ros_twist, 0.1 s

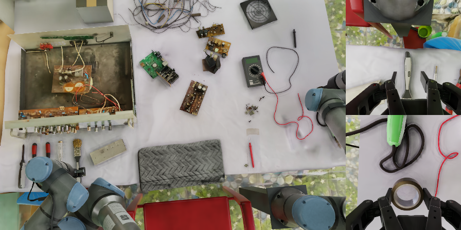R 446 -597 43, 0 0 -100, -17 99 0, 61. L 194 438 56, -7 -1 -100, -8 100 0, 48. Camera 171 52 1222, 20 -2 -98, -8 -100 0

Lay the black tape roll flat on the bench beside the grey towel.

right_twist: {linear: {x: -0.002, y: 0.000, z: 0.145}, angular: {x: 0.00, y: 0.00, z: 0.00}}
right_gripper: {position: 0.021}
left_twist: {linear: {x: 0.002, y: 0.002, z: 0.190}, angular: {x: 0.00, y: 0.00, z: 0.00}}
left_gripper: {position: 0.048}
